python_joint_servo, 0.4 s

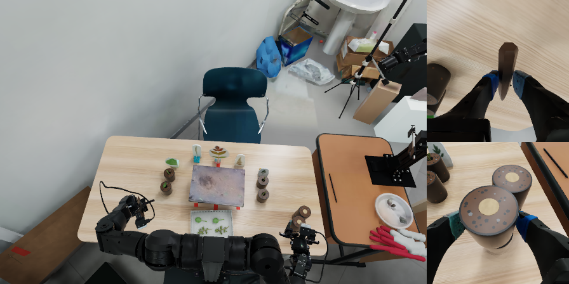R joints -37 26 24 75 30 20 14, 194 -388 117, 89 -17 -43, -18 -98 1, 58. L joints -33 -68 73 69 76 -16 -33, 241 351 63, 19 0 -98, -42 90 -8, 17. Camera -124 15 1309, 52 0 -85, 4 -100 2
right.servo_j([-0.651, 0.458, 0.416, 1.316, 0.521, 0.342, 0.250])
right.gripper.move(0.058)
left.servo_j([-0.581, -1.183, 1.278, 1.210, 1.331, -0.285, -0.575])
left.gripper.move(0.017)

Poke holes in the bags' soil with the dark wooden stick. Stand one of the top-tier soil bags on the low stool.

right.servo_j([-0.670, 0.444, 0.339, 1.469, 0.454, 0.345, 0.237])
right.gripper.move(0.044)
left.servo_j([-0.556, -1.303, 1.218, 1.455, 1.117, -0.414, -0.592])
left.gripper.move(0.000)
